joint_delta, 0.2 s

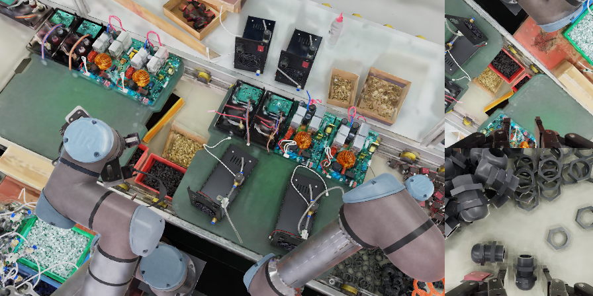R joints 56 -54 117 -153 -90 -46, 511 -382 23, 1 0 -100, -23 97 0, 43. L joints 88 -138 105 -73 -75 -40, 188 395 569, 28 24 -93, -65 76 0, 31. Camera -61 -2 1487, 36 16 -92, 41 -91 0

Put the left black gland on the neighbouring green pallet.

R501507498498497501460
